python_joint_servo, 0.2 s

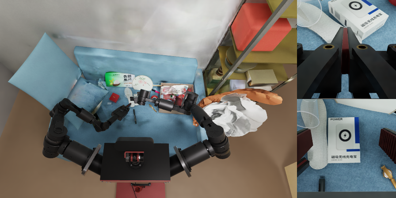R joints -31 89 40 -73 16 81 67, 547 23 132, 58 9 -81, 16 -99 1, 85. L joints 32 62 23 -97 26 64 -129, 497 105 60, 74 -43 -52, -50 -87 0, 0. Camera -178 -43 1491, 46 -1 -89, 0 -100 2
right.servo_j([-0.548, 1.553, 0.706, -1.269, 0.284, 1.414, 1.166])
right.gripper.move(0.085)
left.servo_j([0.555, 1.084, 0.402, -1.690, 0.449, 1.115, -2.252])
left.gripper.move(0.000)

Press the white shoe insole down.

right.servo_j([-0.558, 1.564, 0.704, -1.233, 0.277, 1.383, 1.160])
right.gripper.move(0.086)
left.servo_j([0.557, 1.105, 0.408, -1.645, 0.451, 1.096, -2.272])
